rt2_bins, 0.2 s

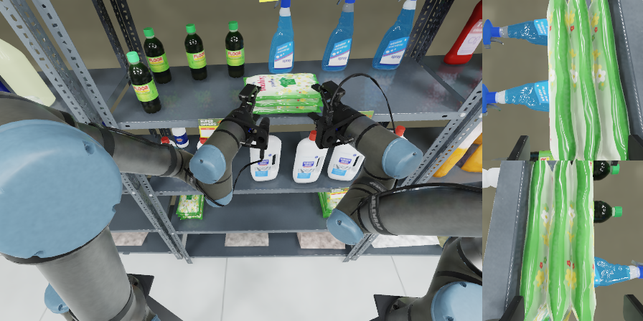R 502 -137 825, 86 50 -8, 7 4 100, 88. L 494 22 823, 94 -34 -10, -9 3 -100, 88. Camera -112 -3 1227, 67 10 -74, 9 -99 -5

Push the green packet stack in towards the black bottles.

0 131 129 128 128 128 128 0 131 128 128 128 128 128 0
